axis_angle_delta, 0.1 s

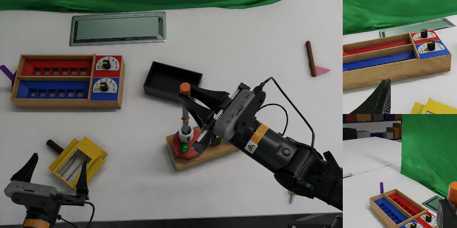R 247 -6 330, 64 77 -1, 77 -64 -1, 17. L 180 272 165, 96 -13 -23, -17 -97 -16, 100. Camera -13 15 858, 39 2 -92, -4 -100 -4

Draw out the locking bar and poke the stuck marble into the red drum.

right position: 0.3 -0.1 0.0; rotation: 0.21 -0.86 -0.47 1.2; gripper: 0.3
